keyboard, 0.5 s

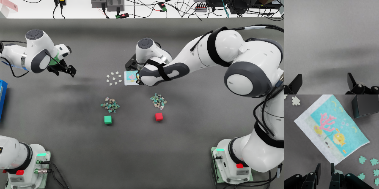R 28 980 510, 1 100 -2, 57 1 82, 24. L -439 941 527, 0 100 0, 99 0 -11, 89. Camera 1024, 2 92 40, 100 -2 0

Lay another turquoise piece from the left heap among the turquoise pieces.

R> a59 r2 s42 k3 q5 l1 L> x1
